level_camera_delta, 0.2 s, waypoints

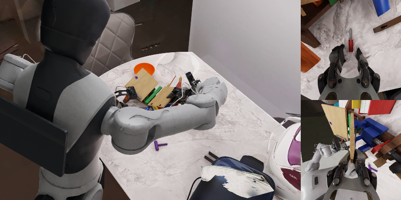R 86 1260 1227, -77 52 36, 47 85 -22, 7. L -119 1377 1218, 48 86 15, 31 -1 -95, 33. Camera 1398, 0 72 69, 100 0 0

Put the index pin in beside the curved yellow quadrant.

R500500500500500500493 L502506500500500500499
